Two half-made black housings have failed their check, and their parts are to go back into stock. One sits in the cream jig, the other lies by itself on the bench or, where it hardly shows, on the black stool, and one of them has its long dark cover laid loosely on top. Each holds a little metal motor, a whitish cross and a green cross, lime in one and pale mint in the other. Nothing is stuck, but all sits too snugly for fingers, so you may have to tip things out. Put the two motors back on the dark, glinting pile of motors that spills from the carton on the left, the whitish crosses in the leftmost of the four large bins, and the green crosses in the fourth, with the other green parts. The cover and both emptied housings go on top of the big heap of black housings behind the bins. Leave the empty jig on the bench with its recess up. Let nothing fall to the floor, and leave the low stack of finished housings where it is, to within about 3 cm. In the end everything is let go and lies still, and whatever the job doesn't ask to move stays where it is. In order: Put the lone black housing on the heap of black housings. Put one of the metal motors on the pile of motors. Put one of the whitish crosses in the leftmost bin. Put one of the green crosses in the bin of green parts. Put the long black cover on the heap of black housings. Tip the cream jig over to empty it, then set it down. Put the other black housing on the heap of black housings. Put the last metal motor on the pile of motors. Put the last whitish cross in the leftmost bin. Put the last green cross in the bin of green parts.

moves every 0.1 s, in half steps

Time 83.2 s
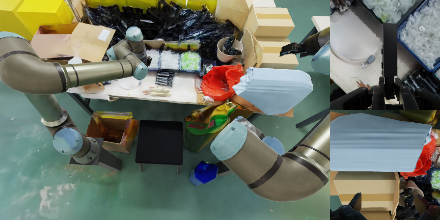C564 R638640382499588548400497504088 L466712421506599512574488566021

L506474519502490498490
hold
hold
hold
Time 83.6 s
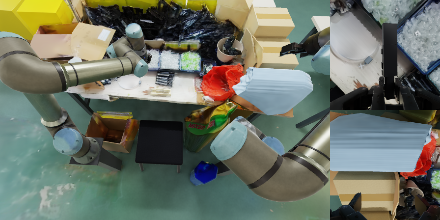C564 R638640382499588548400497504088 L466711423506599512572487568021

L505496510502498500490
L513488531502490500490
L527478561504482498490
L540468594506472495490
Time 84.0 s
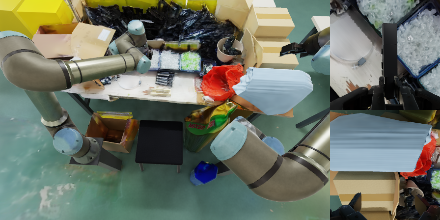C564 R638640382499588548400497504088 L468709427506599514569486571021

L549460617510466495490
L551454635510460495490
L548454648511456495490
L543456654511454493490
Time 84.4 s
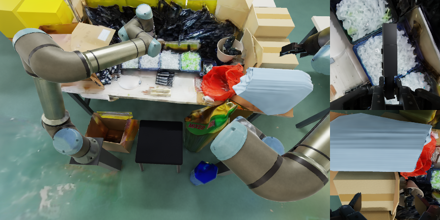C564 R638640382499588548400497504088 L478701451505598521550479584021

L535460653511454491490
L526462646511456491490
L517468635511458491490
L509474618509462493490
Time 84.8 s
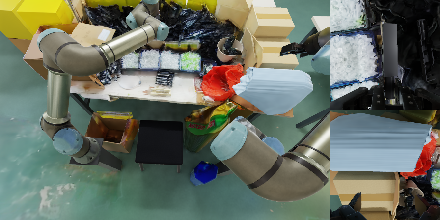C564 R638640382499588548400497504088 L483693480503595530520470593021

L502480596507466493490
L500486572505474493490
L497492545504484496490
L498498520502494498490
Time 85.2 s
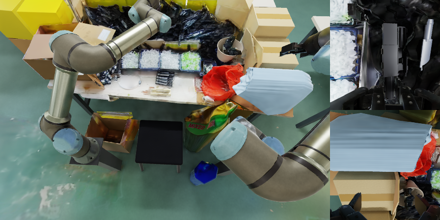C564 R638640382499588548400497504088 L484690492502594534505466594021

L498500504
hold
hold
hold
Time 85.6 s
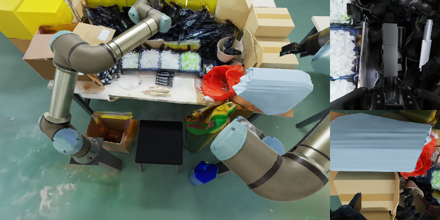C564 R638640382499588548400497504088 L483690493502594534505466594021

hold
L500508500
L500514500
L500516500
L500514500
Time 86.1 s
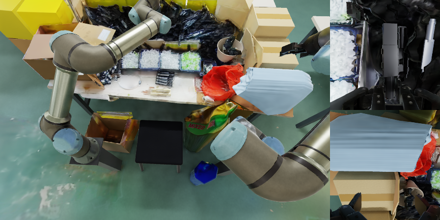C564 R638640382499588548400497504088 L483692493502594534505466594021

L500510500
L500508500
L500506500500500500514
L500504500500500500510
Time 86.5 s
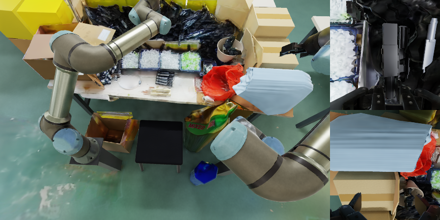C564 R638640382499588548400497504088 L483693493502594534504466594024

L500502500500500502510
hold
L500488498
L501478494
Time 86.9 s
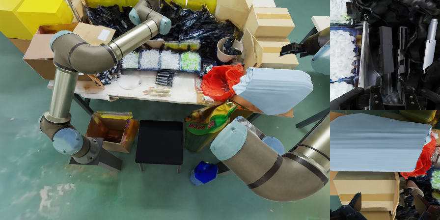C564 R638640382499588548400497504088 L483693493501594534505466594031

L501446494
L501420494
L502406496
L501410494
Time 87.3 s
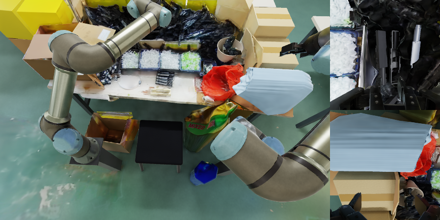C564 R638640382499588548400497504088 L483680492501594534505466594031

L502442496
L500472498
L500494500
L500496500
L500496500
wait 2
L500500496500502500500
L499510490498508502500
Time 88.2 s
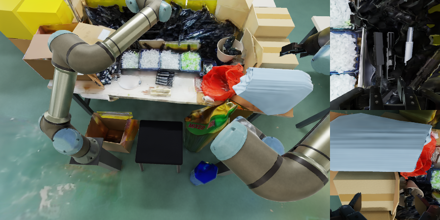C564 R638640382499588548400497504088 L483675491501594534506466594031

L498522478494518505500
L496538466493528509500
L493548452491536511500
L490560441491544513500
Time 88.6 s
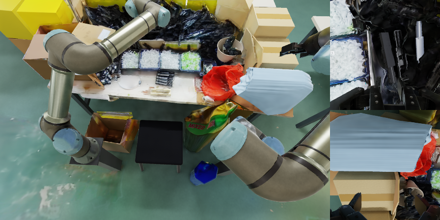C564 R638640382499588548400497504088 L482682485502595530524471593031

L484566429489550513500
L479576418488556515500
L472580408488558515500
L467584401486562516500
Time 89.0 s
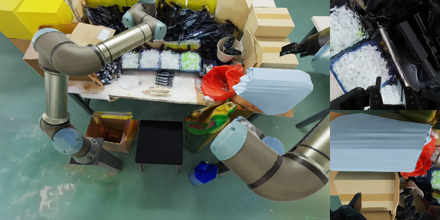C564 R638640382499588548400497504088 L478696470501598522557481580031

L458584394485564514500
L454586388485564512500
L449584385487562509500
L447580383487562507500
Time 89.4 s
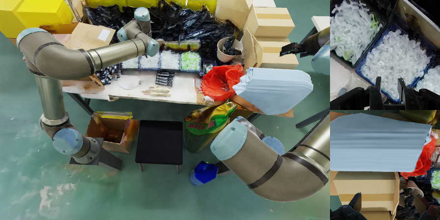C564 R638640382499588548400497504088 L469712449501599512585493552031

L446574387487560507500
L444568391487554505500
L447562401489548505500
L450552413488542503500
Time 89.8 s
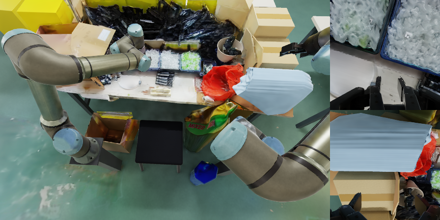C564 R638640382499588548400497504088 L459724430500600504598499521031

L460542428490536501500
L468530445494526501500
L480518466496516500500
L492508485498506500500
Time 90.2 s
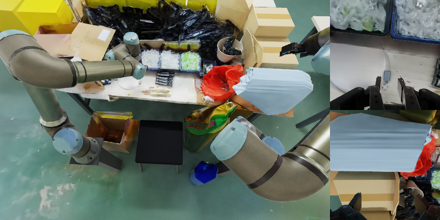C564 R638640382499588548400497504088 L454729421500600500600500506031

L500502496
hold
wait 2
L498514500
L498524502
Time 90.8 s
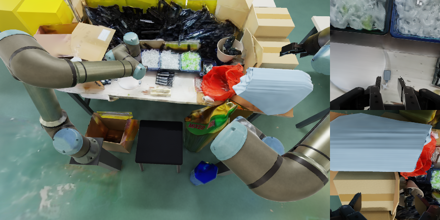C564 R638640382499588548400497504088 L454730421500600500600500506031

L498532502
L500532502
L500532502
L498532502
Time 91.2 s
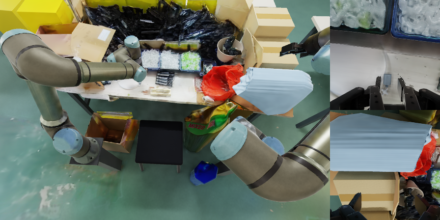C564 R638640382499588548400497504088 L454735421500600500600500506031

L498532502
L498532502
L500530502
L500528502
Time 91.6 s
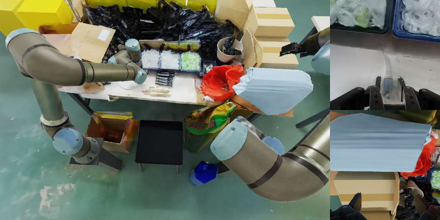C564 R638640382499588548400497504088 L454740422500600500600500506031

L500522500
L500518500
L500510498
L500506500
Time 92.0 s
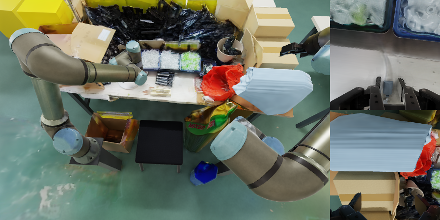C564 R638640382499588548400497504088 L454743422500600500600500506031

L500502500500500500469
L500502500500500500469
L500502500500500500470
L500502500500500500485
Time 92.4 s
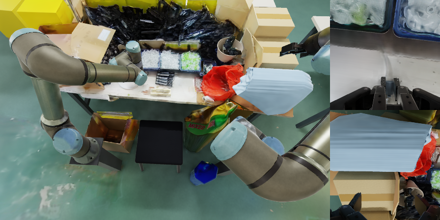C564 R638640382499588548400497504088 L454743422500600500600500506016

L500502500500500500485
L500502500500500500485
L486464502496508504490
L472428505493514509490
L451400511487524513490
